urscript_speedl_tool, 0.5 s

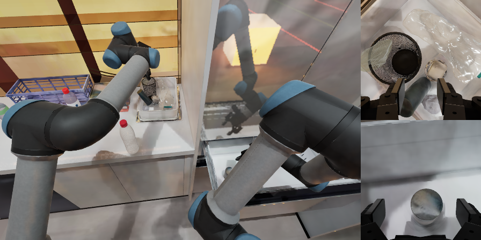R 321 888 449, -62 78 3, 4 -1 100, 75. L -193 571 834, 20 95 22, 73 0 -68, 35. Camera 1094, 0 75 66, 100 0 0

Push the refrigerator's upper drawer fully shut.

speedl(in_tool([-0.006, -0.178, -0.193, -0.68, 0.32, 0.60]), a=5) # right
rq_move(154) # right
speedl(in_tool([-0.176, 0.023, -0.204, 0.00, 0.14, 0.00]), a=5) # left
rq_move(149) # left
